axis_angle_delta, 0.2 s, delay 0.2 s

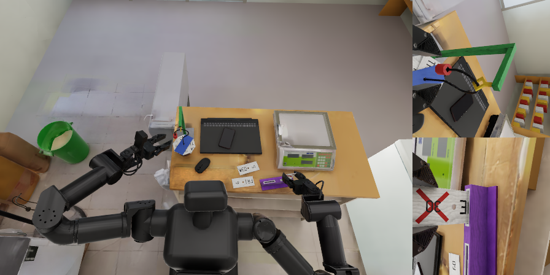R 302 -449 110, 70 12 -70, -18 98 -1, 55. L 419 204 238, 68 -57 -47, -64 -77 0, 41. Camera -115 -23 1255, 48 2 -88, 4 -100 0

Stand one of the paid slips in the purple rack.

right position: -0.1 0.1 -0.3; rotation: 0.07 0.60 -0.80 0.6; gripper: 6.8
left position: 0.0 0.0 0.0; gripper: 4.0
